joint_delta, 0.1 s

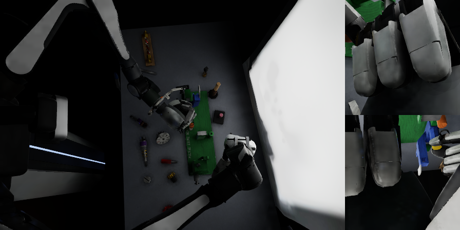R joints -1 -99 118 22 -60 -108, 533 -115 154, -56 -19 -81, -55 -65 53, 90, tips 28 132 69, 31 13 79, 22 72 5, 35 72 -11, 50 70 -24. L joints 46 -70 55 167 35 -24, 466 117 91, 47 17 -86, 34 -94 1, 21, tips 37 -95 71, 37 -47 72, 19 -71 12, 34 -70 -2, 41 -78 -26. Camera 358 -130 866, 3 29 -96, 99 -11 0

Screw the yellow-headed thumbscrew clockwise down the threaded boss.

R500500500500500500504t500500500i500501500 L500500500502499499520t500500500i500500500
